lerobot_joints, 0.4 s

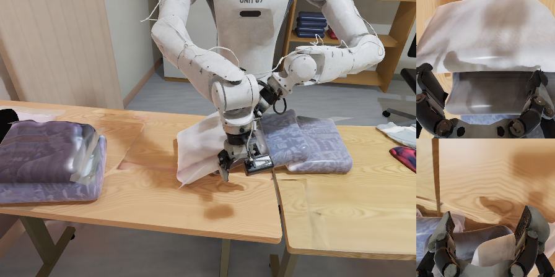R joints -17 -88 15 -44 -20 22 71, 527 -8 76, 11 14 -98, 33 -94 -10, 97. L joints 50 -58 -37 -106 51 -37 -51, 355 -17 144, 10 -66 -74, -99 -1 -14, 120. Camera 1142 -62 622, -82 -5 -57, -8 100 1
{"right_j1.pos": -17.0, "right_j2.pos": -88.0, "right_j3.pos": 15.1, "right_j4.pos": -44.4, "right_j5.pos": -20.0, "right_j6.pos": 21.8, "right_j7.pos": 71.3, "right_grip.pos": 81, "left_j1.pos": 50.4, "left_j2.pos": -57.8, "left_j3.pos": -36.6, "left_j4.pos": -106.1, "left_j5.pos": 51.2, "left_j6.pos": -36.7, "left_j7.pos": -50.5, "left_grip.pos": 100}

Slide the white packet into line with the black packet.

{"right_j1.pos": -16.8, "right_j2.pos": -87.8, "right_j3.pos": 15.0, "right_j4.pos": -44.7, "right_j5.pos": -20.0, "right_j6.pos": 21.9, "right_j7.pos": 71.3, "right_grip.pos": 81, "left_j1.pos": 50.4, "left_j2.pos": -57.8, "left_j3.pos": -36.7, "left_j4.pos": -106.0, "left_j5.pos": 51.3, "left_j6.pos": -36.7, "left_j7.pos": -50.5, "left_grip.pos": 100}
